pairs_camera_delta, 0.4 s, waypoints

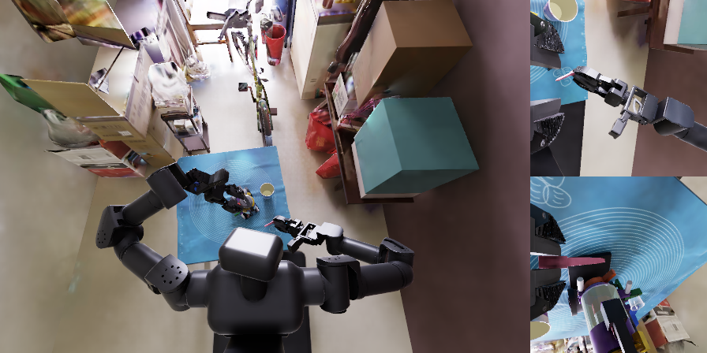R 58 247 1195, -74 -10 67, -27 -86 -43, 14. L -99 108 925, 68 40 61, -2 85 -53, 34. Camera 1341, -1 -35 -94

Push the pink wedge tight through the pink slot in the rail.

R: position x=-24 y=-83 z=-12 rotation rx=+22.1 ry=-11.5 rz=-0.7 grip=-14 | L: position x=+2 y=-23 z=-12 rotation rx=+4.9 ry=+10.5 rz=+20.3 grip=+1
